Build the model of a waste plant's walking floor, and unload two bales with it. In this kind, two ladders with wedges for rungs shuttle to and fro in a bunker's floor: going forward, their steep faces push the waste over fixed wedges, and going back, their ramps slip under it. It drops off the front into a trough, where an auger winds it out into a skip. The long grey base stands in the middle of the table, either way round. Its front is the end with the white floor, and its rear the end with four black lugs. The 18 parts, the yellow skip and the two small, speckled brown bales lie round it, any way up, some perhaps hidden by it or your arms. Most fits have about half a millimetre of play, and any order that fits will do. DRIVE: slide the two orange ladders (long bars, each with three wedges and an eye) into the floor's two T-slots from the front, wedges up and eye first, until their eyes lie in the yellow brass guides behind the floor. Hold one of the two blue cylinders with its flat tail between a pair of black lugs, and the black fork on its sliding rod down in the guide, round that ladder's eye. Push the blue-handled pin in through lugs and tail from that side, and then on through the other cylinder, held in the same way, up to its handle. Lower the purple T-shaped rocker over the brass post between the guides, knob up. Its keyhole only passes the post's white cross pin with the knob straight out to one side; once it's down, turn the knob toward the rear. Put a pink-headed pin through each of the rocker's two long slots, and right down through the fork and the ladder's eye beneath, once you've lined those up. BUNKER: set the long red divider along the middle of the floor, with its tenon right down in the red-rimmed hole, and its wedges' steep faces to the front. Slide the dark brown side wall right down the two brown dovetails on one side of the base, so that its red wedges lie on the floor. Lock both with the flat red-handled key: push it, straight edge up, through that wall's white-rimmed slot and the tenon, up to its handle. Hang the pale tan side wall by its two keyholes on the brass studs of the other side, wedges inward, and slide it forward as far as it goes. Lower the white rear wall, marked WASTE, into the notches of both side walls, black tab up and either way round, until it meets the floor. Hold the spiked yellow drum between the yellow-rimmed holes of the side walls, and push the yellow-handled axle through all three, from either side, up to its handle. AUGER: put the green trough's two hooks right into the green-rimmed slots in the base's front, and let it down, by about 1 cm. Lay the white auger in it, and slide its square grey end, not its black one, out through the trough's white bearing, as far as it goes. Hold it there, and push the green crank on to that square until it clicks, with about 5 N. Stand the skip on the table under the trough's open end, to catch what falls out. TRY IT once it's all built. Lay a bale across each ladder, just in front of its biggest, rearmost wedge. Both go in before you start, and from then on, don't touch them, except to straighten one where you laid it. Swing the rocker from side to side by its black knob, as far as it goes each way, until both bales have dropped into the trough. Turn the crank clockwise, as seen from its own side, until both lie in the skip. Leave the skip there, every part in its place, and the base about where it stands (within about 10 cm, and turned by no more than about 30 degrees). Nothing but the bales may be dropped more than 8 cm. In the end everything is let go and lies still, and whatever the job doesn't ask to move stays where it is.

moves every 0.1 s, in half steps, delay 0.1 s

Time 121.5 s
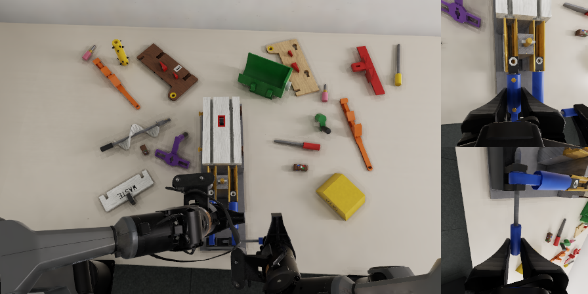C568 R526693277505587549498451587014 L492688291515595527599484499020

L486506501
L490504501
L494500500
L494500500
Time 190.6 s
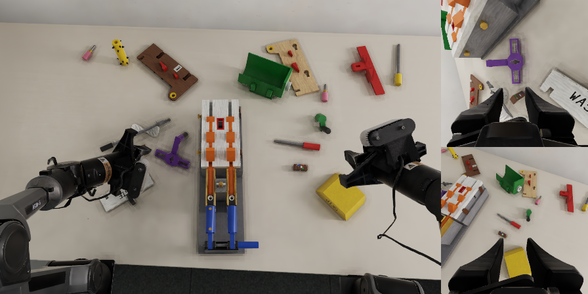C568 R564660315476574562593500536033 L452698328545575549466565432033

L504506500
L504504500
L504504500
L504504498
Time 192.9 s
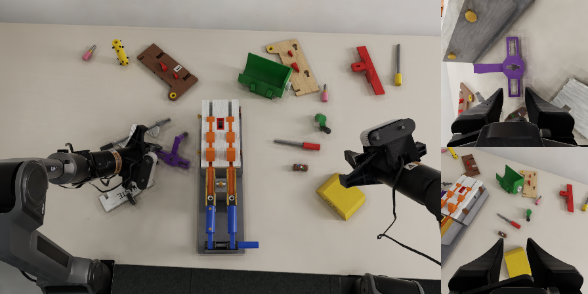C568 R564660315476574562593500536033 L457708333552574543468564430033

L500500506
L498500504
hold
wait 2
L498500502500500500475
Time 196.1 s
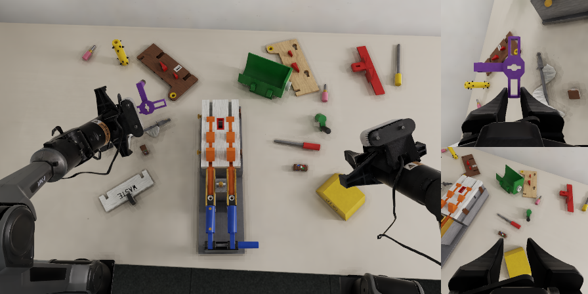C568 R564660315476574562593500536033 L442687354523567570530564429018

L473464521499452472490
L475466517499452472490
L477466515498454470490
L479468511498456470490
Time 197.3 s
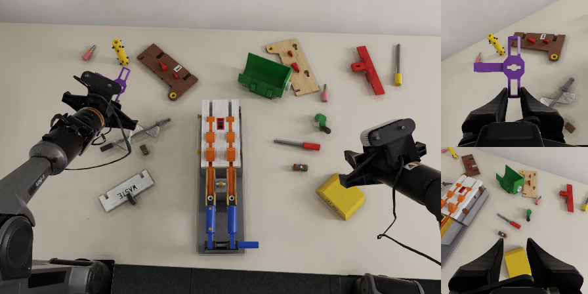C568 R564660315476574562593500536033 L432681358500571570592529472018

L508482494494466464490
L512484491492464462490
L514484491492464462490
L520484491492464460490
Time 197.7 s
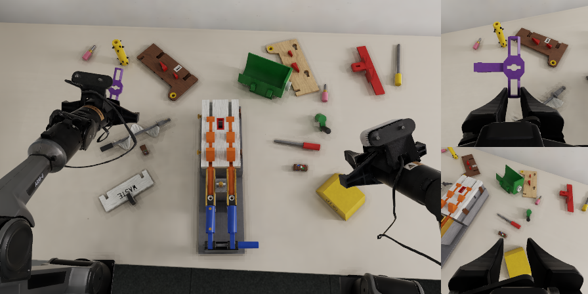C568 R564660315476574562593500536033 L432681356499576565599510489018

L524484491492466460490
L527484489492466460490
L529484488492468458490
L533484488490468458490
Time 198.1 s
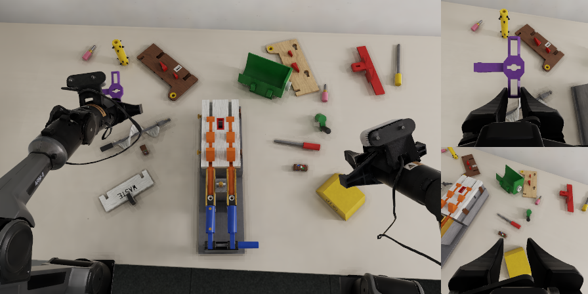C568 R564660315476574562593500536033 L435682354503580560599490509018

L538482490490470458490
L542480490490470458490
L543480488488470457490
L547478487488472457490
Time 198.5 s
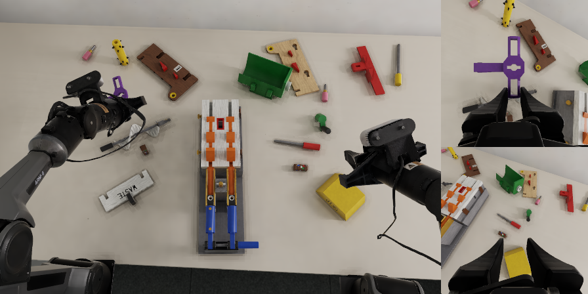C568 R564660315476574562593500536033 L440681352510583554592471527018

L549478487488472457490
L550476489488476459490
L546474490490478462490
L542474492492482468490
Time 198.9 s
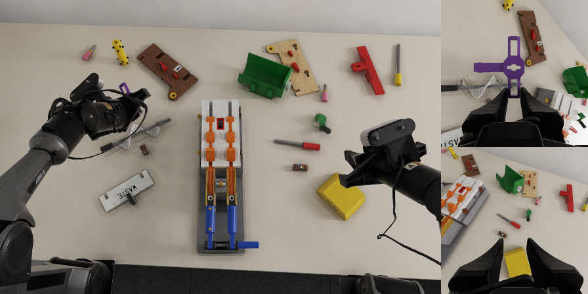C568 R564660315476574562593500536033 L447681349520585549578456544018

L536476494495486474490
L530476496497490478490
L526476497497492480490
L524476497497494482490
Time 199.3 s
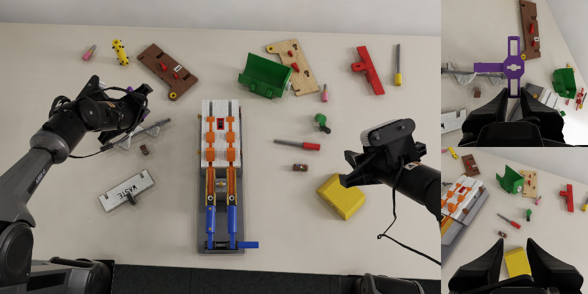C568 R564660315476574562593500536033 L452679348528584546568449553018

L524476497497494484490
L522476497497492484490
L518480499499494488490
L512482499502498492490
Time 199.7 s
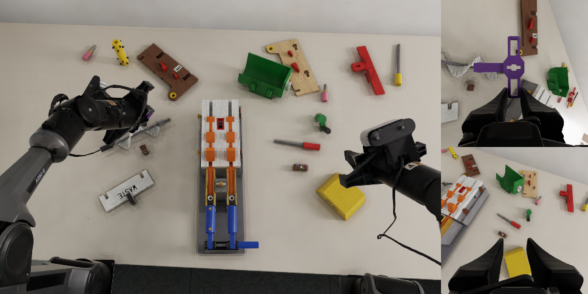C568 R564660315476574562593500536033 L454678348532584545562446557018

L508482500
L508484500
L506484502
L504484502
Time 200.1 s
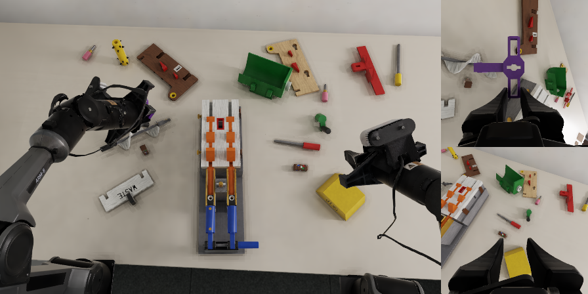C568 R564660315476574562593500536033 L455678348533583544560445558018

L504486500
L504490500
L502496500
hold
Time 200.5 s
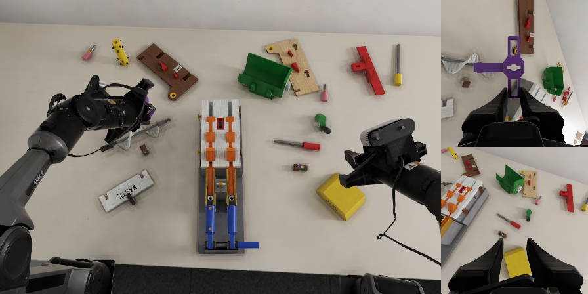C568 R564660315476574562593500536033 L456676348534582546560444557018

L520492497493494486490
L538484492489486473490
L553474489482482461490
L557470489480480455490
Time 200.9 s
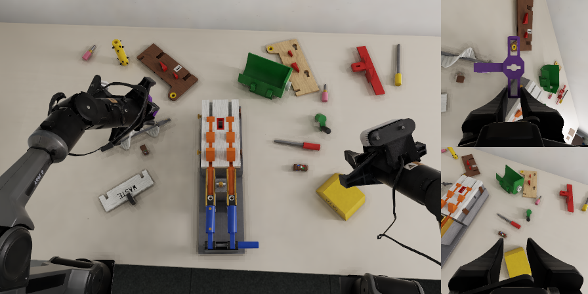C568 R564660315476574562593500536033 L459674347539581544554441560018

L560466491477480453490
L560464491477482453490
L560460491477484453490
L560456491477484453490
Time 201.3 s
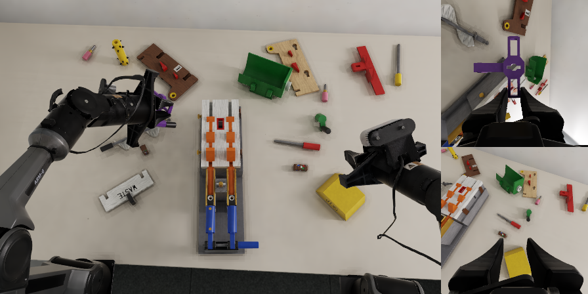C568 R564660315476574562593500536033 L469668346554574541532437571018

L560452491475486453490
L558450491475486453490
L558446491475488451490
L556444491475490451490
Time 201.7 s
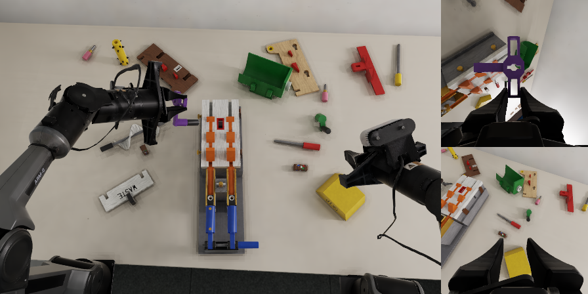C568 R564660315476574562593500536033 L478660345568563539510440579018

L552436491475492451490
L550434491475492451490
L548430491475494449490
L546428492475496449490
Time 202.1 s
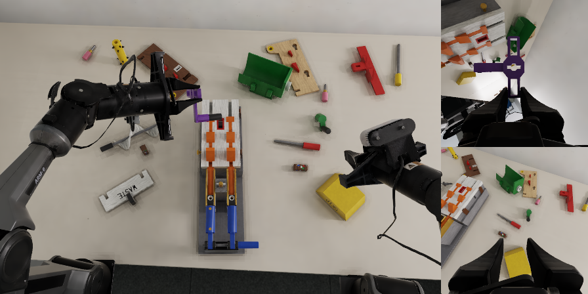C568 R564660315476574562593500536033 L486650344580547536492449585018

L542422492477498449490
L538418492477498449490
L526446495482498465490
L514472497487500481490
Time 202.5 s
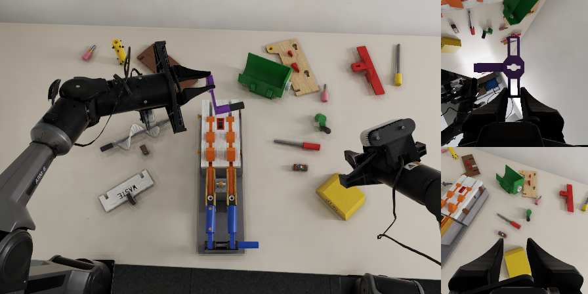C568 R564660315476574562593500536033 L493638343589529535478461589018

R482500505493502514500 L506492498492500492490
R464498510488504529500 L502498498494502496490
R449498513482506539500 L502500496496502496490
R443494515478506543500 L502502496
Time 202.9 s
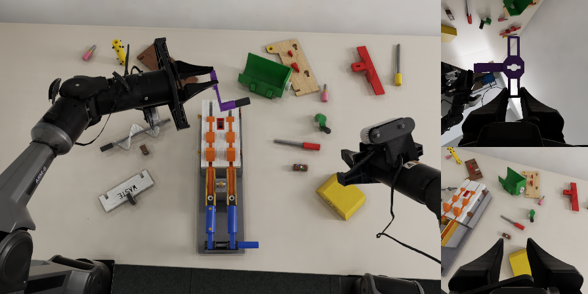C568 R561660316471574561593508534033 L494635343590525534475465590018

R443492515476508543500
R445490515476508543500
R445490513476506543500 L500504500
R445488513476506541500 L500506502
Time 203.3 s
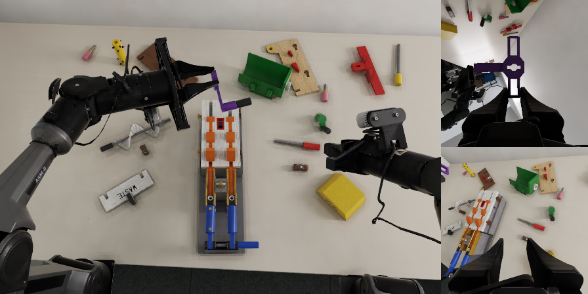C568 R552660318457572554590535526033 L494635343591524534476465591018

R445484513474506541500 L500506502
R447482513474506541500 L498504502
R449480513472506542500 L500506500
R447480513474504541500 L500504500
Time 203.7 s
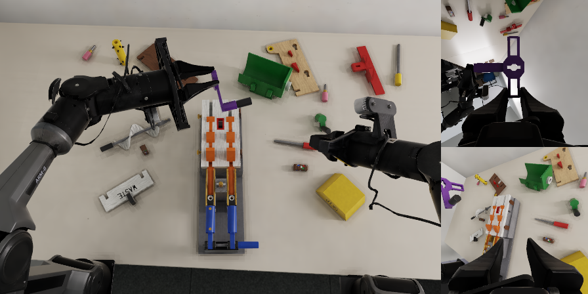C568 R544658320444568548581557515033 L494634343591524534476466591018

R447478513472504540500 L500504500
R449478515472504540500
R451476517472504540500
R451474517472504540500
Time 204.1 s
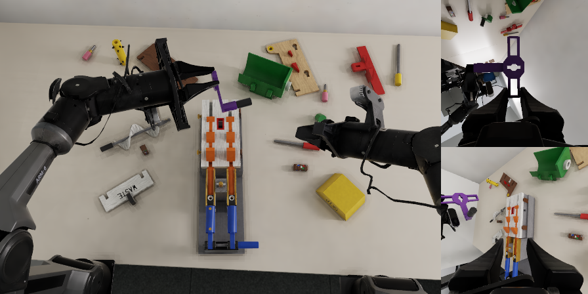C568 R536655323432561541567574502033 L494635343591524533476466591018

R451472517472504540500
R451470517470504540500
R453470519470502540500
R453470521470502540500
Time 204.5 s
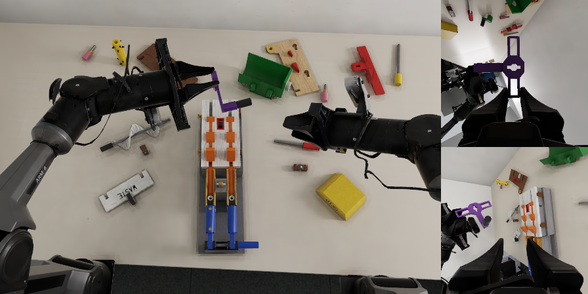C568 R529651326422551536550586487033 L494635343591524533476466591018

R451470523470500540500
R451470523470500540500
R449472521474498537500
R451474517478498531500
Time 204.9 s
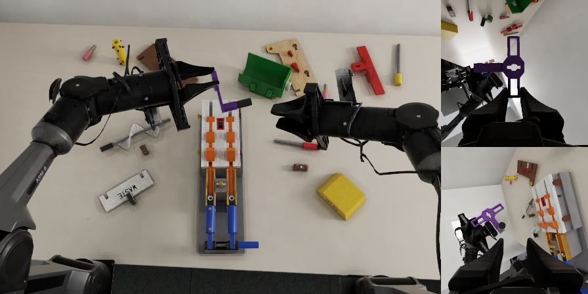C568 R522647330413539531531591471033 L494635343591524533476466591018

R455478512481496527500
R468484508487496519500
R472490505493494512500
R474494503496494508500
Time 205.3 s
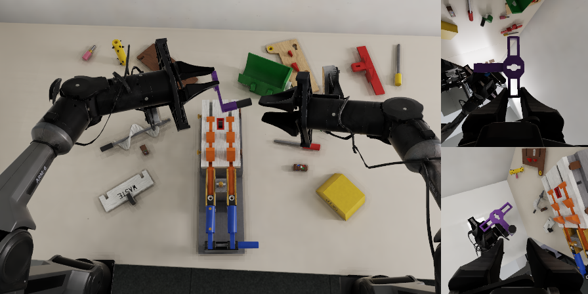C568 R516645332409531528519590461033 L494635343591524533476466591018

R474496503498494506500
R476498503500496504500
R478498505500496504500
R478498507
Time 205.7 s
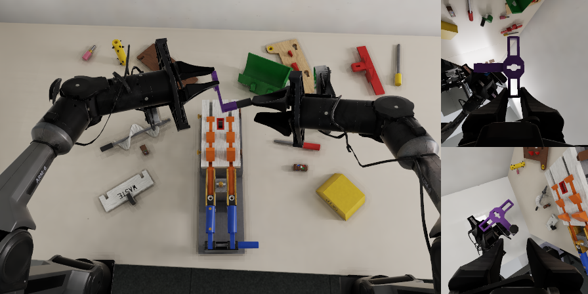C568 R513645332408529526517590460033 L494635343591524533476466591018

R482500509
R488498509
R494498506
R496498506
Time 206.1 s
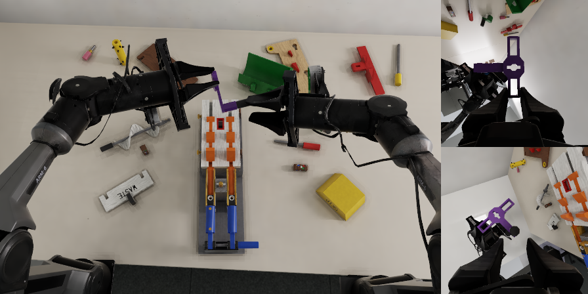C568 R510645332408529525517590460033 L494635343591524533476466591018

R496498504
R496498504
R498498504
hold
hold
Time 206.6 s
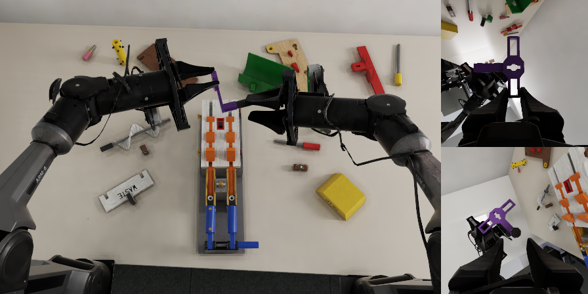C568 R510645333407528525517590460033 L494635343591524533476466591018

hold
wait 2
R484504503
R472508507500500504500
R472510507
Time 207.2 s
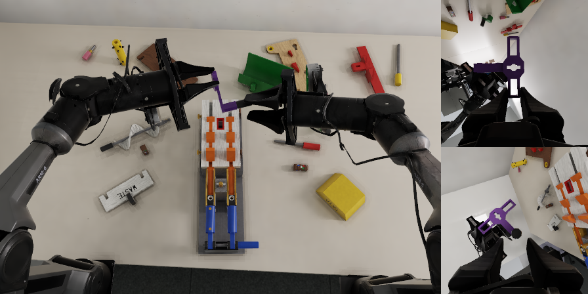C568 R509645333407528524517590461033 L494635343591524533476466591018

R476508509
R480508509
R480508507
R486506507
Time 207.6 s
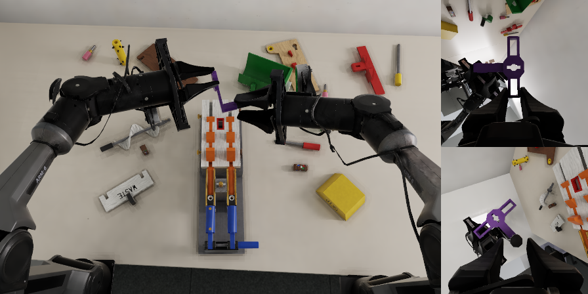C568 R505647334407526524515591461033 L494635343591524533476466591018

R488504507
R488504507
R484504507
R484506507
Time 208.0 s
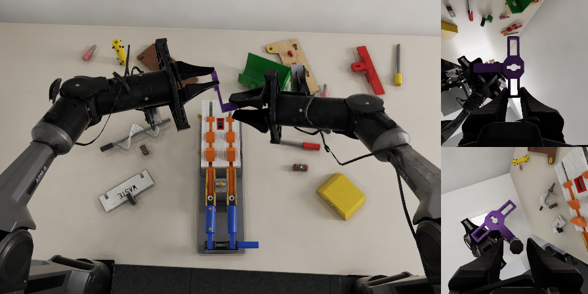C568 R502647335407526524515591461033 L494635343591524533476466591018

R488504505
R496504504
R500502502
hold
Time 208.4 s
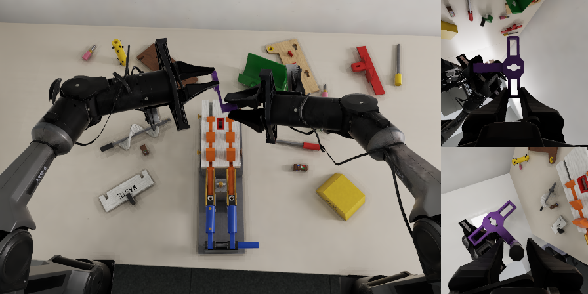C568 R501648335407526524515591461033 L494635343591524533476466591018

R500502502500500498472
R500502502500500498472
R500502502500500500486
R500500500500500500491
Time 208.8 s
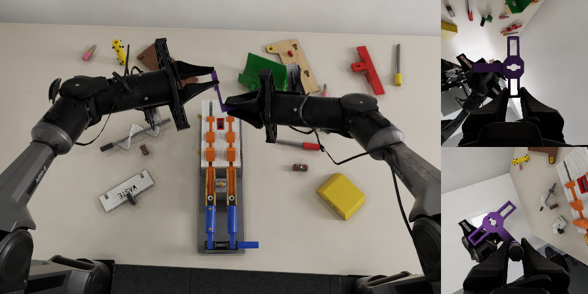C568 R501648335407527524516591461016 L494635343591524534475466591018

R500500500500500500491
R500500500500500500491
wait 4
L500500500500500500514
L500502500500500500514
L500500500500500500511
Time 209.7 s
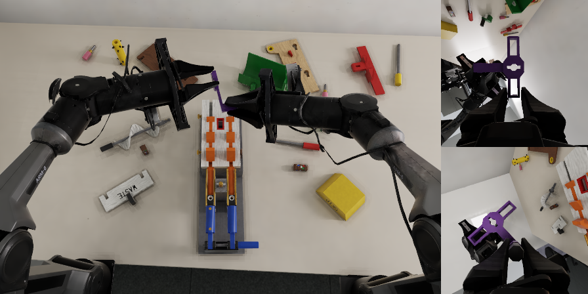C568 R501648335407527525516591461016 L494635343591524534475466591025

hold
hold
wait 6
R500500500 L484496497
L470494492
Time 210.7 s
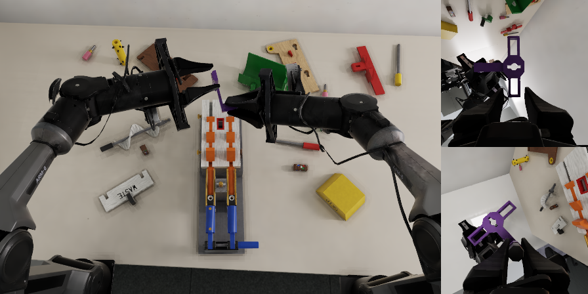C568 R501648335407527525516591461016 L494635343591524534475466591031

L459490486
L457486480
L455482476504500502500
L455484474506500506500
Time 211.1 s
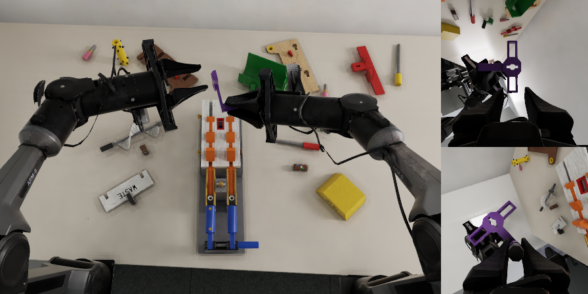C568 R501648335407527525516591461016 L488634342591524534475467591031

R493514476501490488490 L456492470517504515500
R483526453505480476490 L458498468525506525500
R483536435508474468490 L464506470534508532500
R486534429512472463490 L468510472538510536500
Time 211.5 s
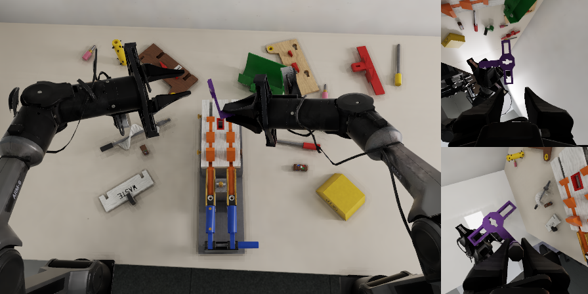C568 R499651331407533518524589463016 L480634338589529535479458588031

R494530434516474463490 L471514476540512538500
R499530438518476463490 L473516477538512538500
R505528446520478463490 L473516479538512538500
R509528449522478463490 L473518479538512538500
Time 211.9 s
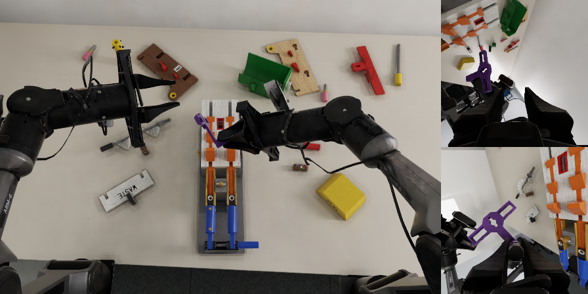C568 R497657320414550506547585475016 L476636335585539536494439579031

R514526457524478465490 L471518484538512538500
R518524463526478465490 L471518488540512538500
R520522469528480466490 L470518492540512538500
R523520475530482466490 L470518492540512538500
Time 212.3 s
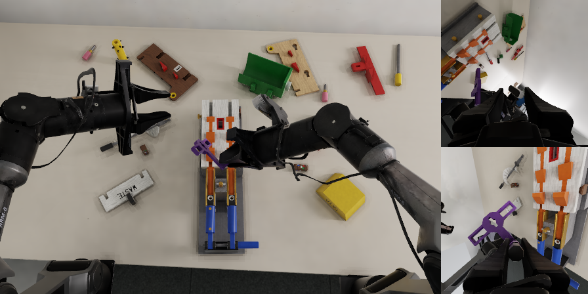C568 R499662311424566499565575493016 L472639331580548537514427567031

R525518483532482468490 L468518494538512540500
R527518487532482468490 L466518496538512540500
R528516491534482470490 L464518496538512540500
R528514495536482470490 L464518498538512540500
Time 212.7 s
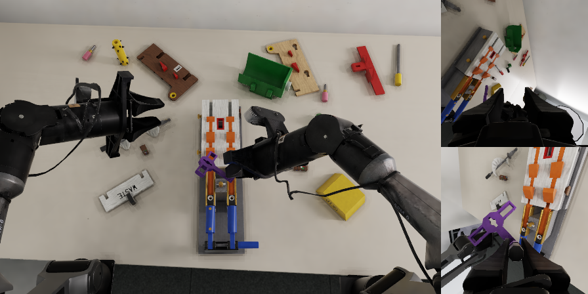C568 R503666306437578500577562513016 L468643329572556540534421550031

R526512499537482472490 L464518498538514540500
R526512503537480474490 L464518498536514540500
R524512507537480476490 L464518498536516542500
R524510509539480476490 L462518500536516542500
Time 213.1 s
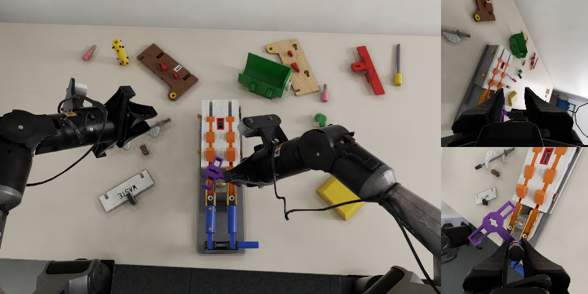C568 R506668305450586507582545534016 L463647328564563544554422532031

R521508511541480478490 L462516500534518542500
R519506513541478480490 L462516500534518542500
R513504515541478482490 L462514500534518542500
R509504516541476484490 L460514500534518542500
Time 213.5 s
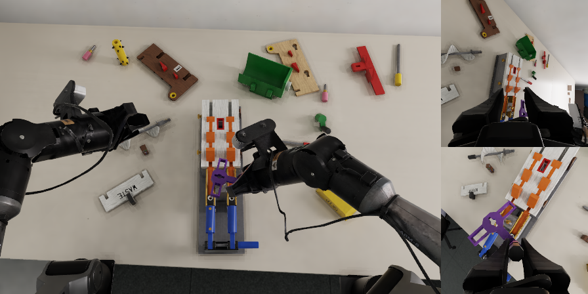C568 R509671305460590518581526552016 L458650327556568547572432513031

R503508516541474486490 L460514500532518542500
R499512516541474486490 L460514500532520542500
R497528514534480492490 L460514500530520542500
R495540512524486497490 L462512502528520543500
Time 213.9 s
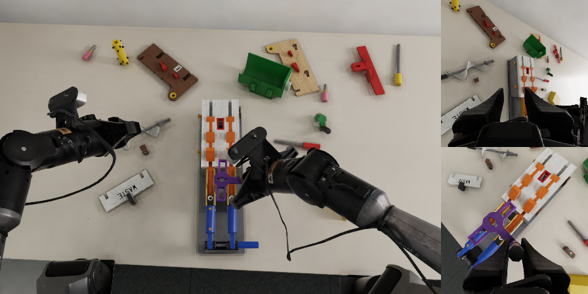C568 R510674307465589529573507568016 L453654326547572552585448495031

R494532508514494501490 L470506504522514531500
R494518506508498502490 L470504504522514531500
R496506506 L468506502524516535500
R496502504 L464508500526518539500
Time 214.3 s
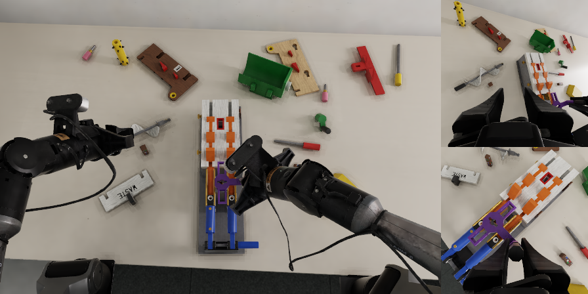C568 R510678307465588533570501571016 L449656325540574554592464482031

R496502504 L466506500524518537500
R496502504 L470504502520514531500
R498502504 L478498505515508521500
L480498505515508519500
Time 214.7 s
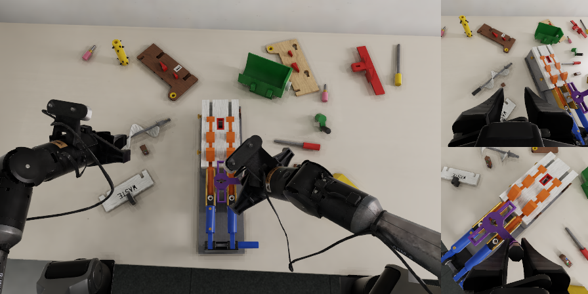C568 R510678308465587534570500571016 L445659324533575557594482470031

L480498503515508519500
L478498503515510521500
L476498503515510523500
L480496503513506519500
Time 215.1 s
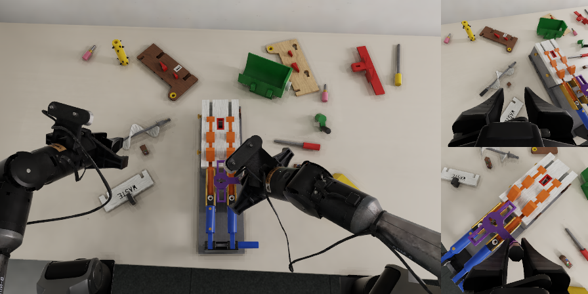C568 R510678308465587535570500571016 L442660323530576558593492464031

L486494505511504511500
L490492507508500506500
L494492506508500504500
L496492506506498502500
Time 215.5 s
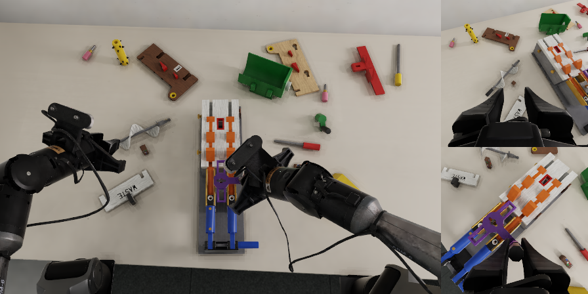C568 R510678308465587535570500571016 L441661323527576559592498461031

L496490506506498502500
L496492506506498502500
L496494504
L498496502
